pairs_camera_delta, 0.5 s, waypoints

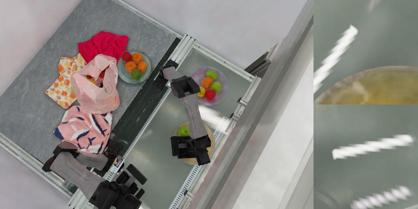R -143 415 787, 18 37 91, 74 56 -37, 74. L 168 248 984, -36 37 86, -8 -93 37, 58. Camera 1053, 0 -19 -98

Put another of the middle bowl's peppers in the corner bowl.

R: rotation rx=-0.1 ry=+0.0 rz=+0.0 | L: position x=+44 y=-61 z=-80 rotation rx=+0.5 ry=-0.2 rz=-8.1 grip=-7
